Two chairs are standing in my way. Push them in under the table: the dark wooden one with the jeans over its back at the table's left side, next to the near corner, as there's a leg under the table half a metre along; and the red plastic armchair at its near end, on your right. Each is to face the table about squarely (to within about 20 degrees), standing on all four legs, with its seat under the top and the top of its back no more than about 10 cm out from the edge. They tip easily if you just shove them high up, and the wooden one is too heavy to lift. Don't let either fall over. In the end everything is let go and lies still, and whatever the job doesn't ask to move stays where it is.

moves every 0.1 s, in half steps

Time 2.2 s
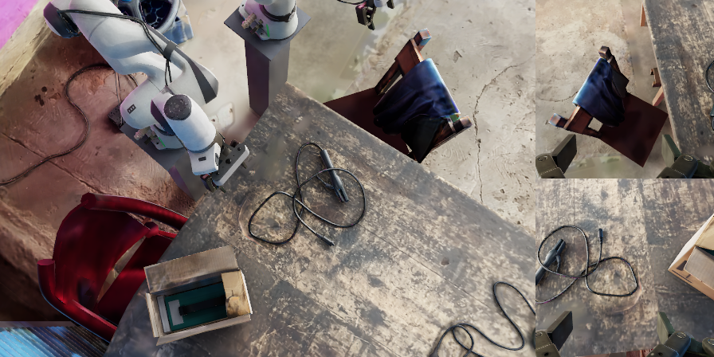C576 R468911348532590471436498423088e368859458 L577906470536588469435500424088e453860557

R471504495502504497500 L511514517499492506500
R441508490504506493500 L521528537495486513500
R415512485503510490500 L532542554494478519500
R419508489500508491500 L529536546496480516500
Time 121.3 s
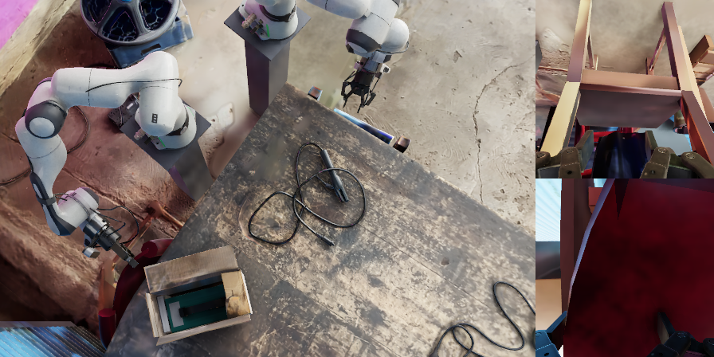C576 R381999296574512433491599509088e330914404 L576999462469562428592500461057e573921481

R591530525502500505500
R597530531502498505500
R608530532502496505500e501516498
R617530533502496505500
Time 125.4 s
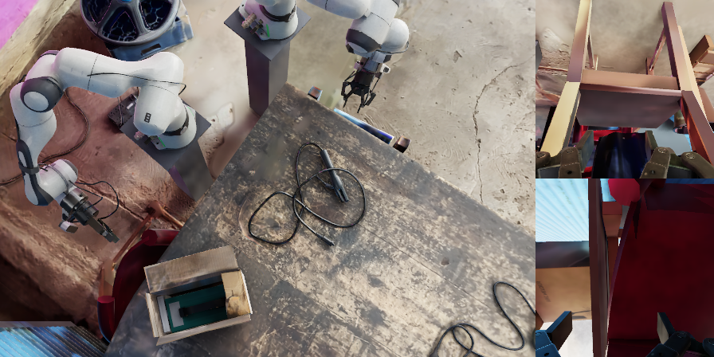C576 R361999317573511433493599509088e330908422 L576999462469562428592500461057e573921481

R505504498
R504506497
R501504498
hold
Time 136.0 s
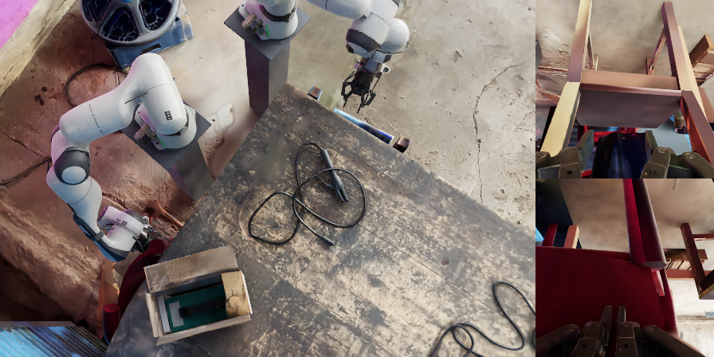C576 R404999305567561458554499584011e343933374 L576999462469562428592500461057e573921481

R526506487
R532508483
R539510478
R547514473497498496500
R556516469497498496500
R561518465496498495500e535528462
R565518461497498494500e538530457
R565516456497496494500
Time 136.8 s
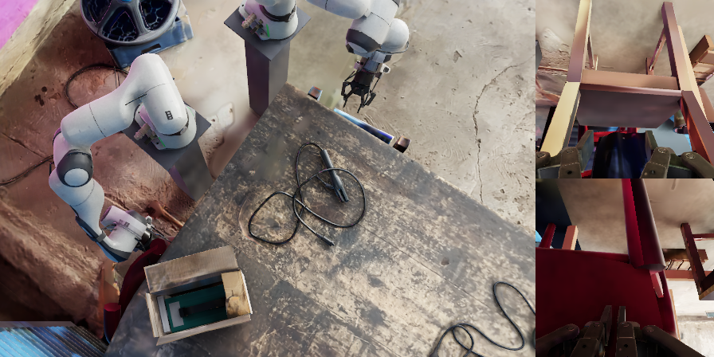C576 R407999305567562458554499584011e344934373 L576999462469562428592500461057e573921481

R564510451495496493500
R562506450493498492500
R561502447493500492500
R560500442493500492500e536524465
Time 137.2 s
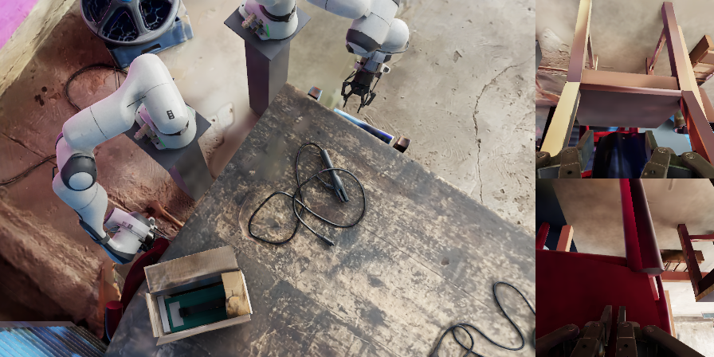C576 R410999305567562460553498585011e346935370 L576999462469562428592500461057e573921481

R564500437491500491500e537524461
R570500436491498491500
R576498433491498488500
R576492433491498488500
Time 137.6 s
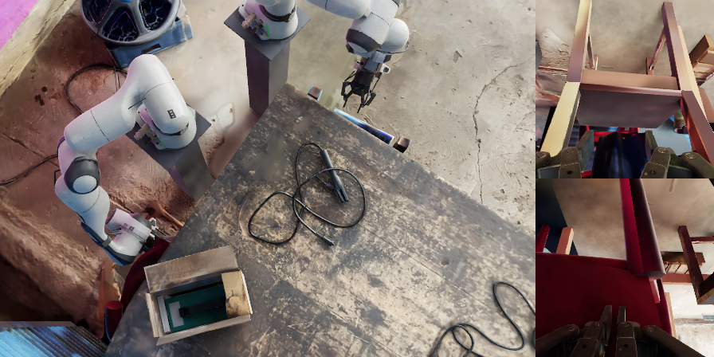C576 R411999305567563460553498585011e348936368 L576999462469562428592500461057e573921481

R585490429490498485500
R583488429490500485500e540526465
R582484431490500485500e537524466
R583484429489498487500
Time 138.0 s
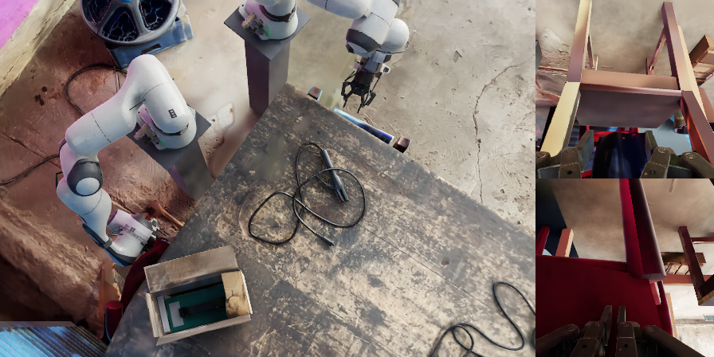C576 R411999304566563460553498585011e349937366 L576999462469562428592500461057e573921481

R579480432487498486500
R500500500500500500500
R500500500
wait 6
R493496505500504500500
R485494510500508500500
R478492515500512500500
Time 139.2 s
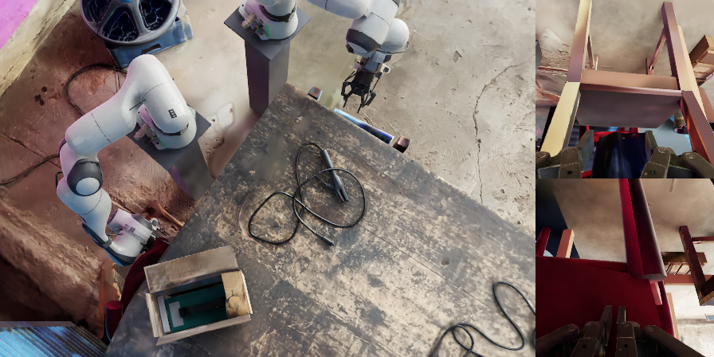C576 R411999305566563459555498584011e349937367 L576999462469562428592500461057e573921481

R471490518500514500500
R468488521500514500500
R470486522501514503500
R462480527501516503507
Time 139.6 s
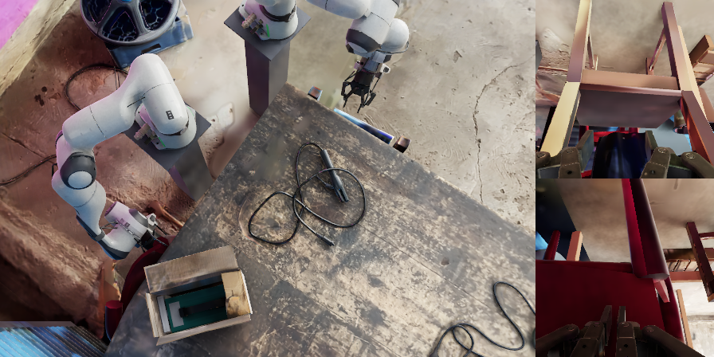C576 R406999307563562453561498579011e345936373 L576999462469562428592500461057e573921481

R456474533503516504507e465476547
R448466540503514502525e463462546
R446462543503512502518
R452462542503508502518
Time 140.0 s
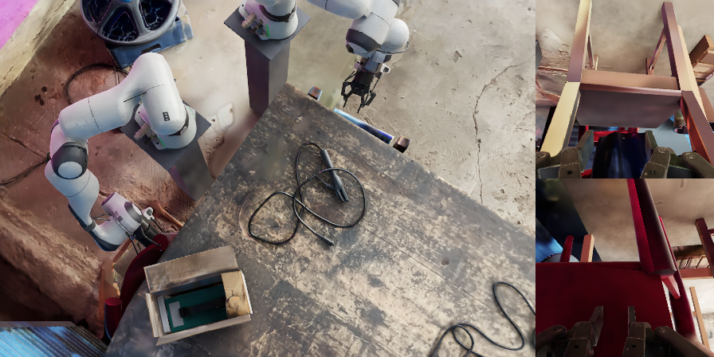C576 R399999310559561447568498573033e340934380 L576999462469562428592500461057e573921481

R445456550505504503531
R438452557505504503525
R452460549505502503524
R471470536503500502513
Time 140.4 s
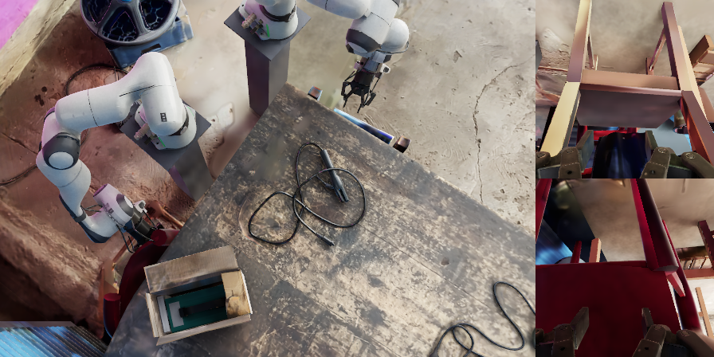C576 R391999315556563446570499571060e336928386 L576999462469562428592500461057e573921481

R489480524
R500490516
R504496514
R500498512
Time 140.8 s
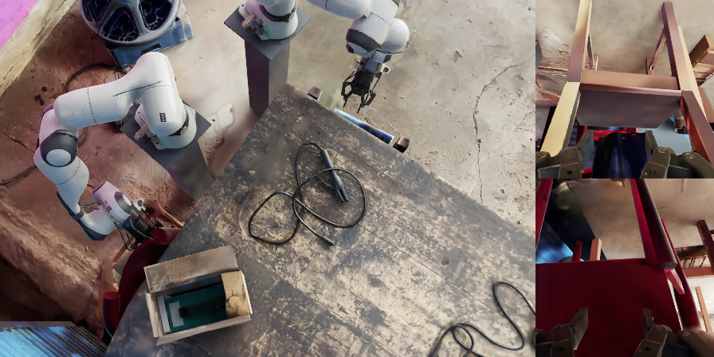C576 R391999317556562446571498571061e335926387 L576999462469562428592500461057e573921481

R499498511
R496498507
R498498503
hold
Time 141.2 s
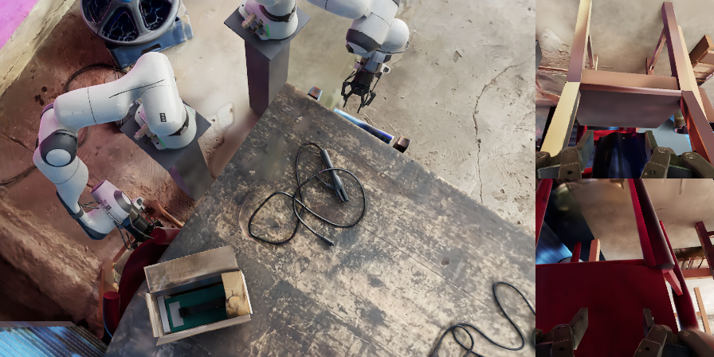C576 R390999318556563446570498571061e335925387 L576999462469562428592500461057e573921481

hold
hold
hold
hold
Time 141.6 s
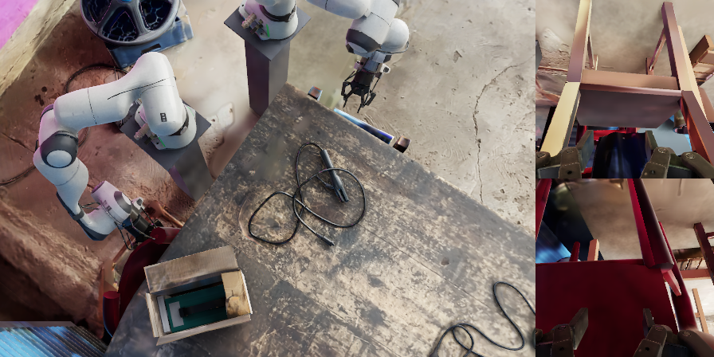C576 R391999318557563447569498572061e336924386 L576999462469562428592500461057e573921481

hold
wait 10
R518510496499500497487
R537518495497502496487
R556528494496502495473
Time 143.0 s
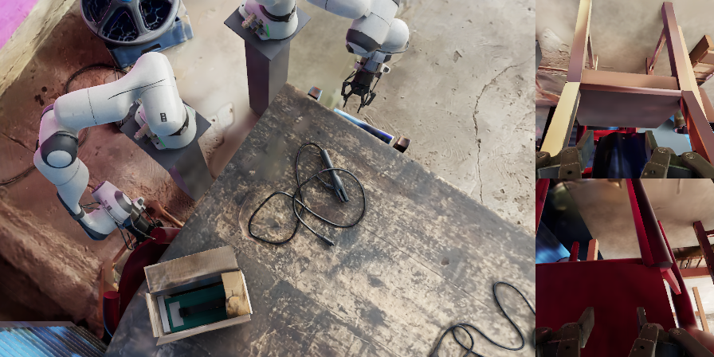C576 R392999318557563447570497572048e336926386 L576999462469562428592500461057e573921481

R570536493496502495485
R573540488492500498473
R569544483491502500485
R558542477493502501477
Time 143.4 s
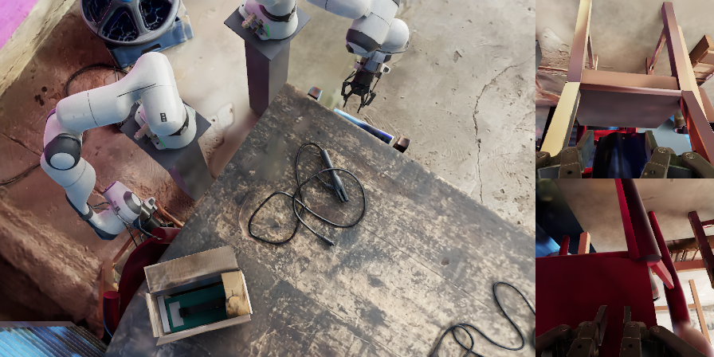C576 R404999318560559446569495572021e337932386 L576999462469562428592500461057e573921481

R550540475495502502489e521562496
R535532474495502504491e519546486
R526526473497500505500
R520520472499498506500
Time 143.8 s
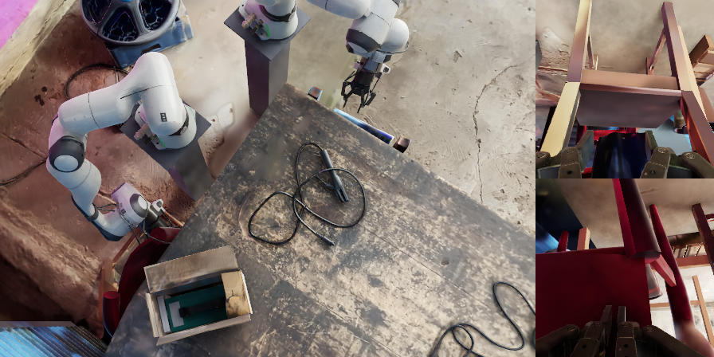C576 R409999316559557443571496570010e339937385 L576999462469562428592500461057e573921481

R519516469499498506500
R522514469499498506500
R525514468499496506500e523508455
R525516471499496506500e524506452
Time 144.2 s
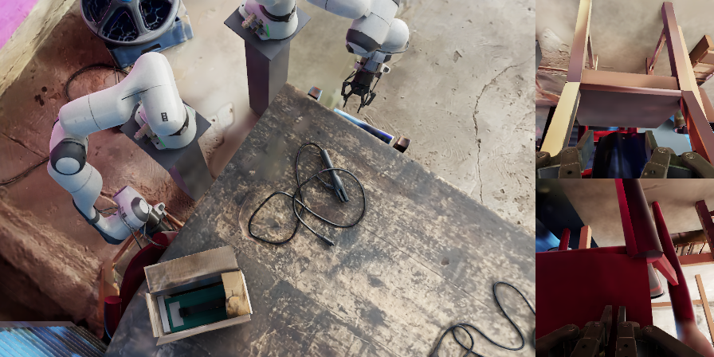C576 R411999312559557443572496569011e340937383 L576999462469562428592500461057e573921481

R524516472499496506500
R524512472500494504500
R521508475500494504500e523498455
R518504476e521496459
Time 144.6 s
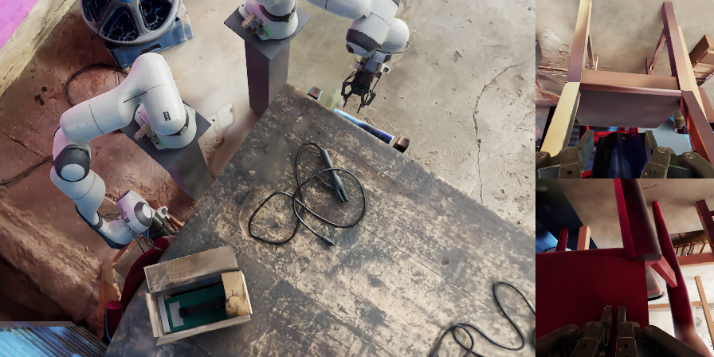C576 R413999309559558444572495570011e342937378 L576999462469562428592500461057e573921481

R520500472496496503500
R526494469493496501500
R531490465491496500500
R537486461489496499500e522494460
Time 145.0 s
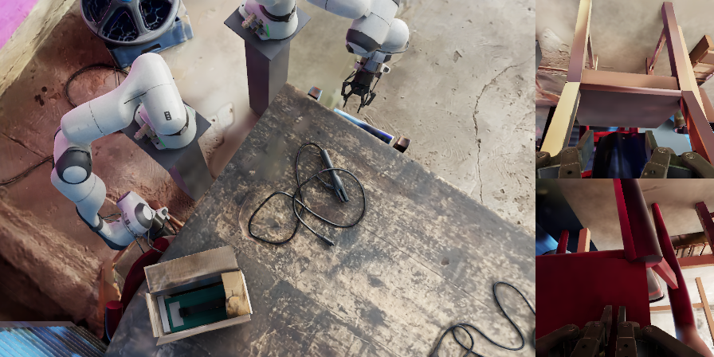C576 R413999309558559444572495569011e343936376 L576999462469562428592500461057e573921481

R542482457488496498500e524492456
R547478453487496495500
R551474449487494495500
R559470443486494492500
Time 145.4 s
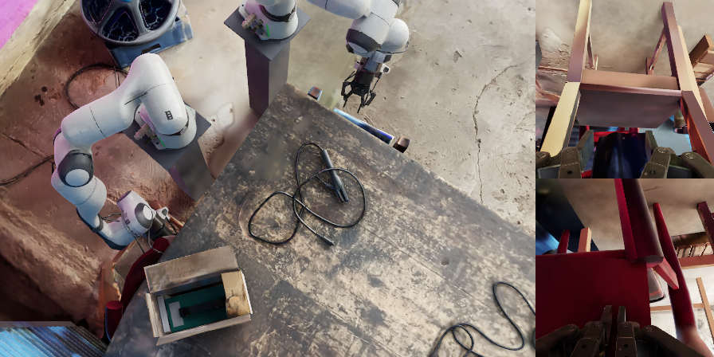C576 R413999309558559444572496570011e344935373 L576999462469562428592500461057e573921481

R564466439484496491500
R568464435483496490500e529498456
R574460429483496489500e532496451
R578458425481496489500
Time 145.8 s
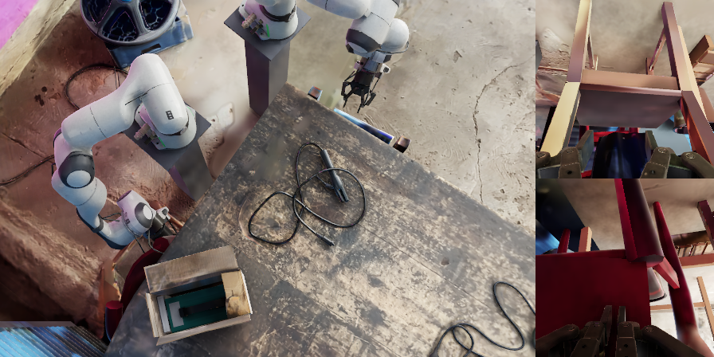C576 R413999309558559443572496569011e345935372 L576999462469562428592500461057e573921481

R585454421482494488500
R590450417480496487500
R595446411478496486500
R600444407477496483500e536502451
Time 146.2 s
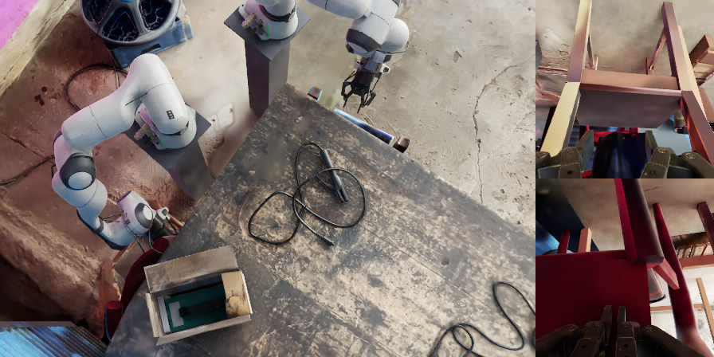C576 R413999309558559444572496569011e345934371 L576999462469562428592500461057e573921481

R600444407476496485500e537500450
R600444407476496485500
R600444407478494486500
R500500500500500500500
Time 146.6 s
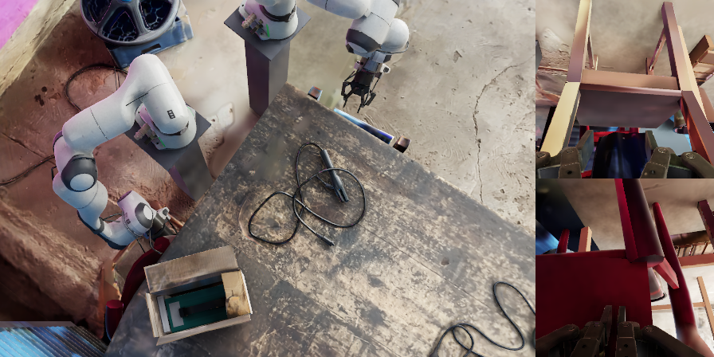C576 R413999308558559443572496569011e346933370 L576999462469562428592500461057e573921481

R500500500
R500500500
hold
R502490497498500499500
R506482490495500497500
R511474483494500494500
R518468476492500493500
R527462467489500491500
R534458459487500490500
R541452452486500488500
R546448441484500487500
R553446433483500486500
R559444427481500485500
R565442420479500484500
R571440414477500483500
R577440408478502481500
R580438401477502480500e522508473
R585438396477502480500e526508469
R586438395477502480500
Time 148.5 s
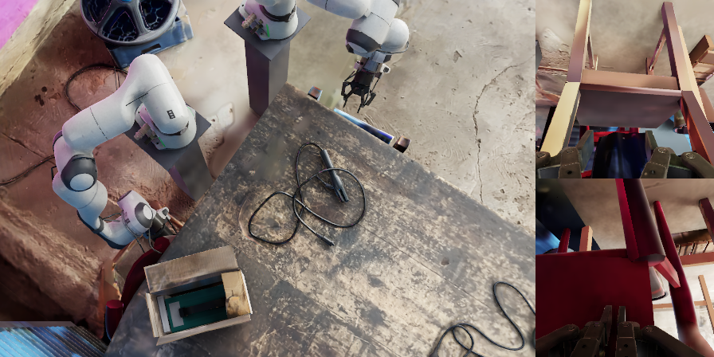C576 R413999308558558442573496568011e346933370 L576999462469562428592500461057e573921481

R586438395477500480500
R585438396477500480500
R585438396477500480500
R584438398478500481500
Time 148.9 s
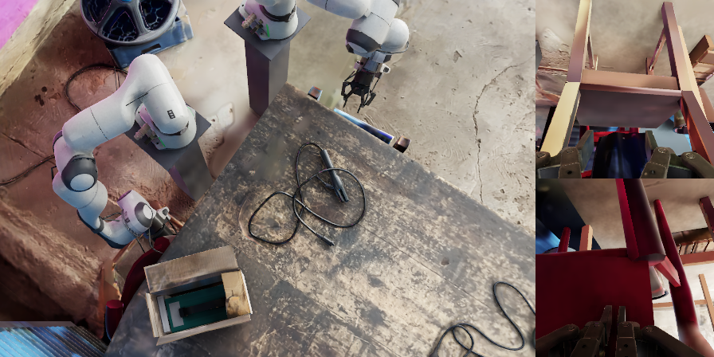C576 R413999308558557442573496568011e346933369 L576999462469562428592500461057e573921481

R584436398477500483500e530500459
R584436398477500483500e530498459
R583436400477500483500
R580434401477500483500
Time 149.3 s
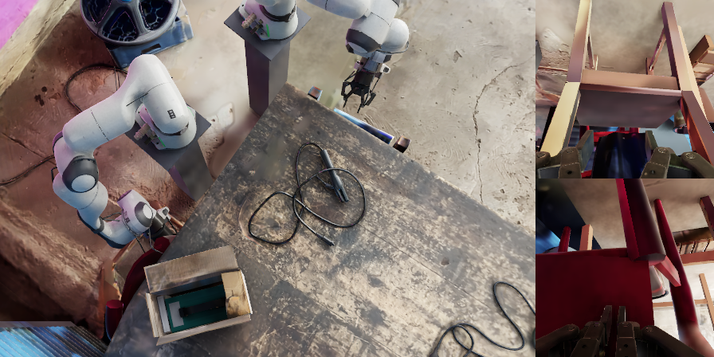C576 R413999308558557442573496568011e347933369 L576999462469562428592500461057e573921481

R580434401477500483500
R580434401478500481500
R580434401478500481500
R580434401478500481500
R500500500500500500500
hold
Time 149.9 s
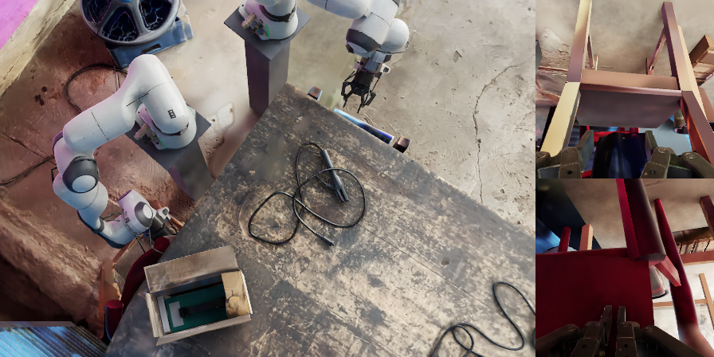C576 R413999308558557441573496568011e347933368 L576999462469562428592500461057e573921481

R497506505
R497506505
R499506506
R500506504e499502502
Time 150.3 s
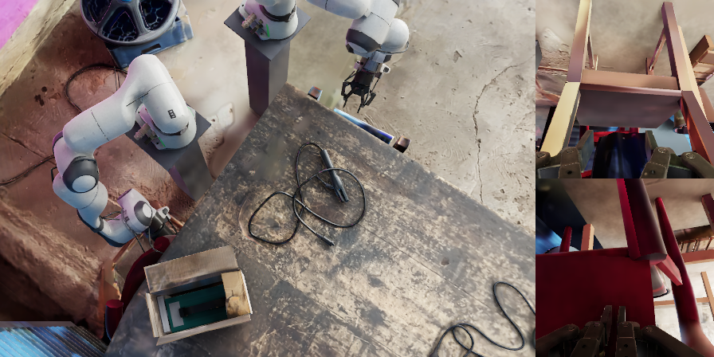C576 R413999308557556441574495567011e347933369 L576999462469562428592500461057e573921481

R501504503e500502500
R501504503
R501504503
R488502509
R476500514501494503500
R463498521501492503500
R455494523500492500500e477488529
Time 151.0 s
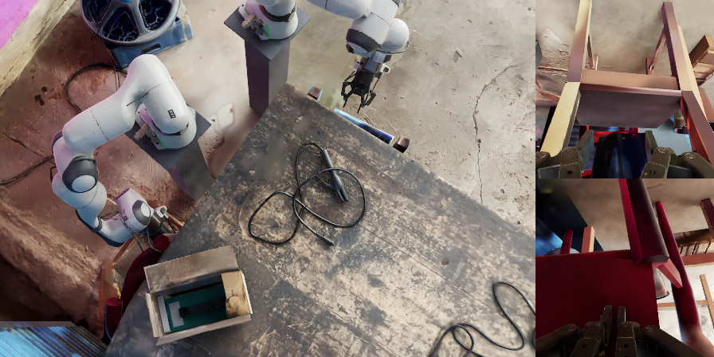C576 R410999310558557442573496568011e346932369 L576999462469562428592500461057e573921481

R452490524500492500500e474488534
R452488521499494497500
R447488517499494497500
R447486514501490498500
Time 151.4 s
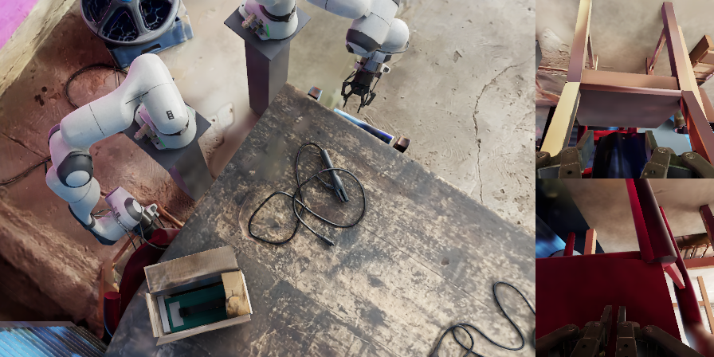C576 R401999312559557443572496570011e343930373 L576999462469562428592500461057e573921481

R435484498499486497500e486478517
R425484483499484497500e489480512
R440488480498488499500
R437490474498490499500
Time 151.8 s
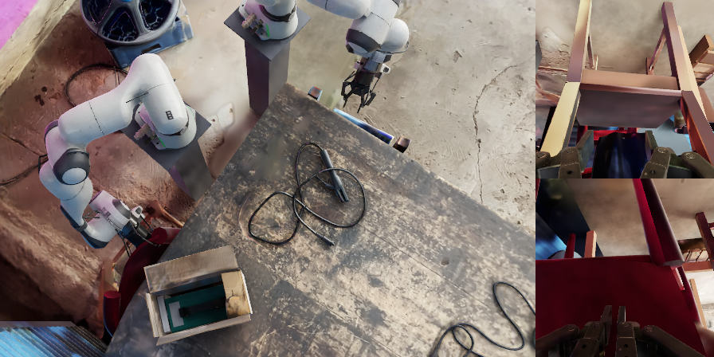C576 R390999310562558447567496574011e342927374 L576999462469562428592500461057e573921481

R438492472497486496500
R453496481497488496500e496506511
R451500468499486497500e500514504
R452502455499484497500
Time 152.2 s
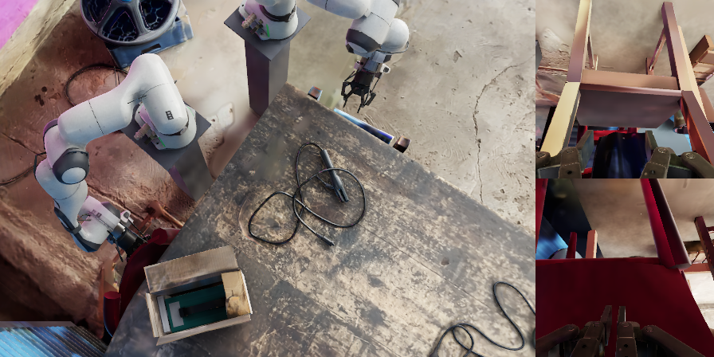C576 R382999306565557450563496577011e341926374 L576999462469562428592500461057e573921481

R465502456499488497500
R463506443497488496500e510532494
R467512436499486497500e517544489
R477516446499488497500
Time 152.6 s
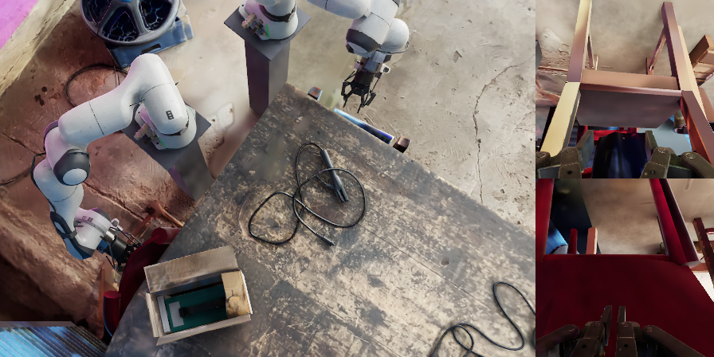C576 R375999299568556453559496581011e342927373 L576999462469562428592500461057e573921481

R476520436497490496500
R479522431497486496500
R489522430499488497500e529566484
R499526431501488498500e531566485
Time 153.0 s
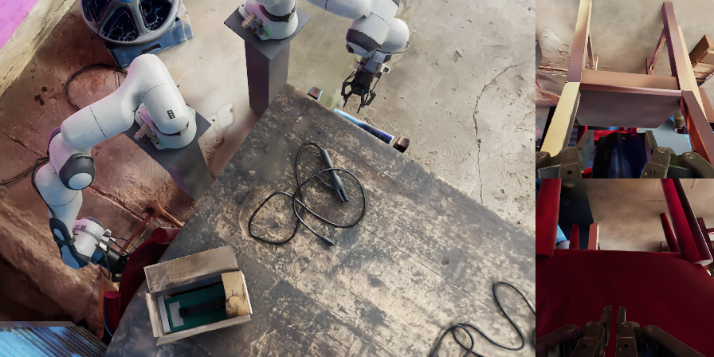C576 R371999290571556457555496584011e345931370 L576999462469562428592500461057e573921481

R513524439500492500500
R520520447
R517520466
R516516472
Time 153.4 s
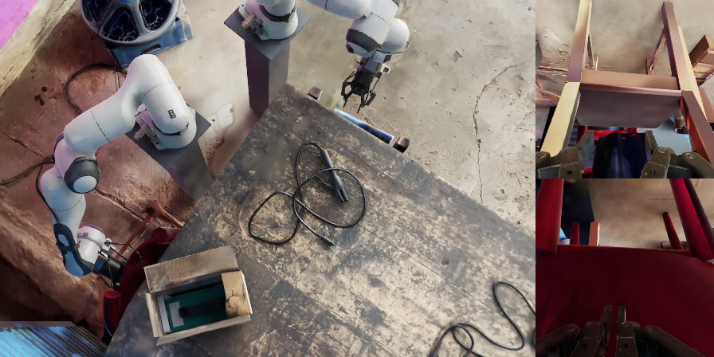C576 R372999283571556458553496585011e347935368 L576999462469562428592500461057e573921481

R516512472
R513510477
R514510476e510530503
R513510477e509530505
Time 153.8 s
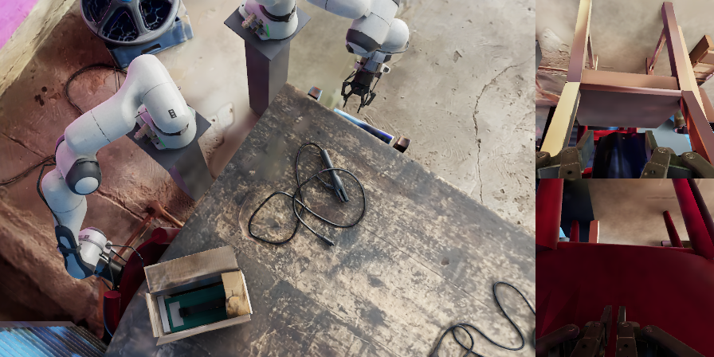C576 R374999281572556458552496585011e348935367 L576999462469562428592500461057e573921481

R514510476
R511510476
R511512476
R511512476
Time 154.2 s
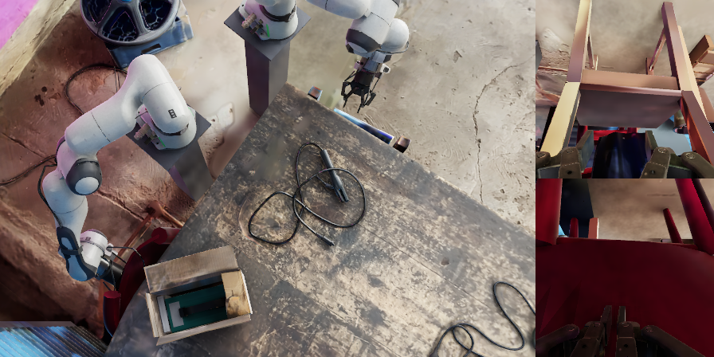C576 R375999279572555458552496585011e349936367 L576999462469562428592500461057e573921481

R509512480
R506514485
R504516489
R504518489
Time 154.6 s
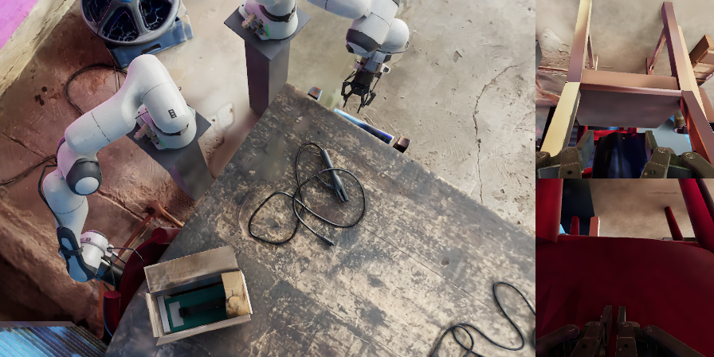C576 R376999278572555458553496585011e349936367 L576999462469562428592500461057e573921481

R504518489
R505516491
R504512493
R502508497
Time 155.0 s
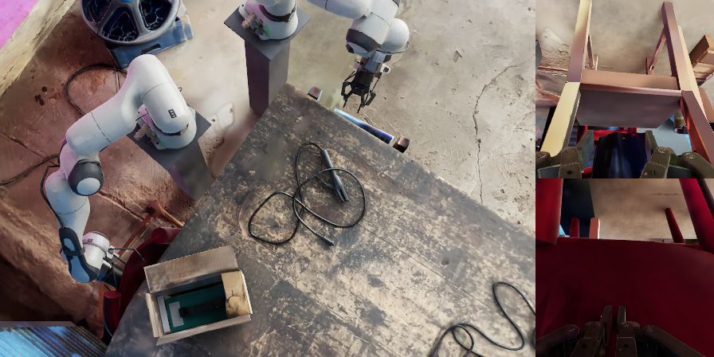C576 R376999277572555458552496585011e350939367 L576999462469562428592500461057e573921481

hold
hold
R500494500
R500494500
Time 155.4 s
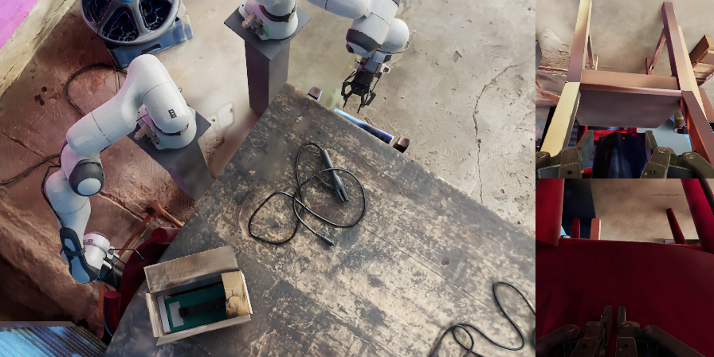C576 R376999276572555458553496585011e350940367 L576999462469562428592500461057e573921481

R502494501
R501496503
R501496503
R501496503
R501496503
R501496503
R501496503
R501496503
R501496503
R503496504
R502498505
R502498505
R503498506
R503494504
R504490497
R504488493
R505486487
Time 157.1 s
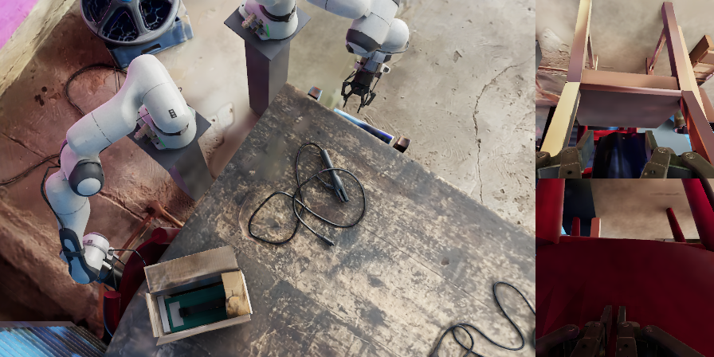C576 R376999275572555458552496585011e350939367 L576999462469562428592500461057e573921481

R508486486
R509488484
R510488483
R508486482
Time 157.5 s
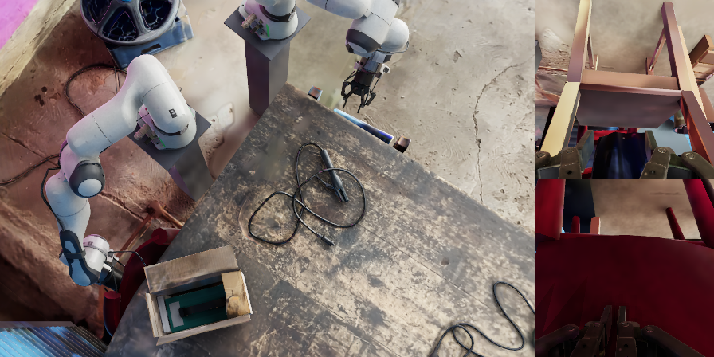C576 R377999274572556459552496585011e351938365 L576999462469562428592500461057e573921481

R513484480497502496500
R520482481
R524480481497500494500
R530478483497500494500
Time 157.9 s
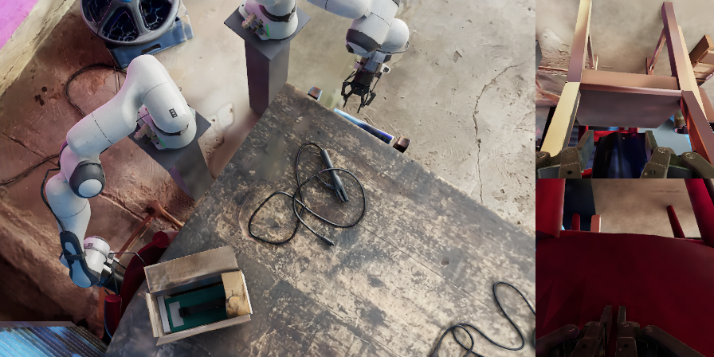C576 R378999272572555459552496586011e351937365 L576999462469562428592500461057e573921481

R535478483498500492500
R537478484498500492500
R537480484498500492500
R534480484497500494500
